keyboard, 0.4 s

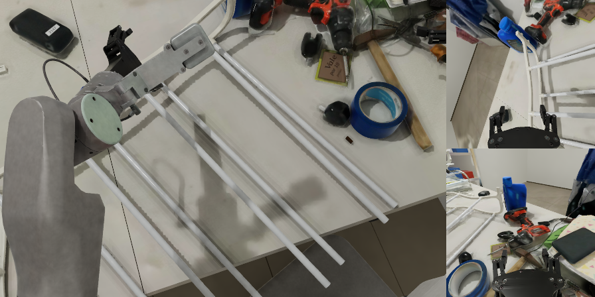R 382 653 539, -84 29 47, 49 -1 87, 70. L -130 584 404, 12 59 80, 53 65 -55, 70. Camera 800, 0 92 39, 100 0 0

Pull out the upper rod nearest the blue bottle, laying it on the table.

L> a4 f41 w40
